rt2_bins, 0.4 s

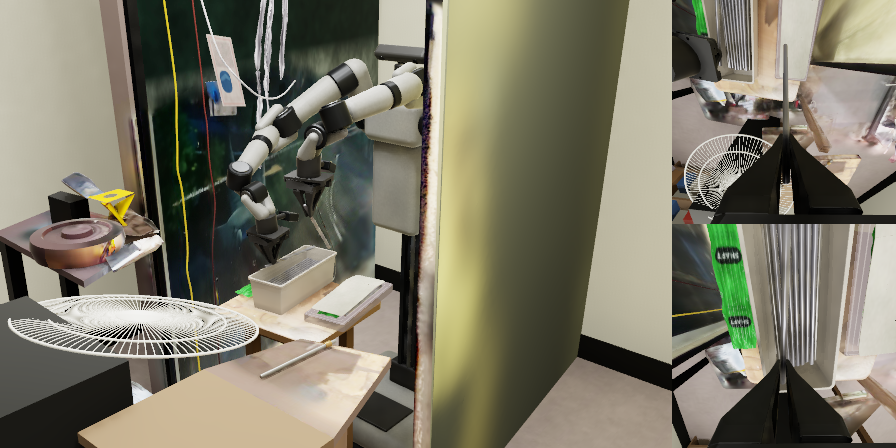R 465 -67 123, -15 0 -99, -9 100 1, 7. L 515 120 314, 0 0 -100, -28 96 0, 7. Camera 1645 1198 853, -71 -62 -34, -66 75 0

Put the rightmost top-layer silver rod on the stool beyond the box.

0 144 126 129 133 129 73 255 128 128 128 128 128 128 255
